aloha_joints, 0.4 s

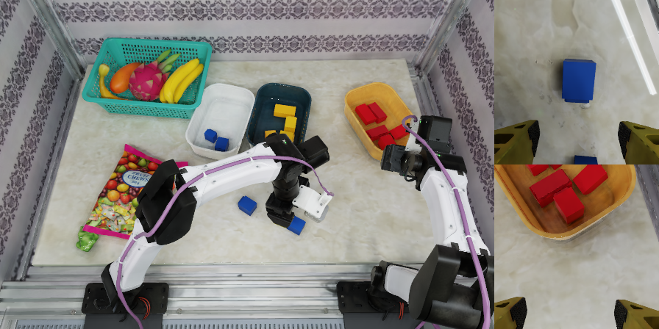R joints -13 69 49 -37 0 0, 299 -377 141, 53 -13 -83, -24 -97 0, 59. L joints -61 125 109 -69 11 57, 192 -95 89, -12 -17 -98, -88 47 3, 56. Camera -167 2 953, 49 1 -87, 0 -100 -1
[-1.064, 2.180, 1.895, -1.198, 0.197, 0.994, 0.60, -0.224, 1.196, 0.860, -0.651, -0.001, 0.004, 0.63]

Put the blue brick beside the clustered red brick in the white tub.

[-1.088, 2.206, 1.882, -1.159, 0.186, 1.014, 0.62, -0.224, 1.196, 0.860, -0.651, -0.001, 0.004, 0.65]
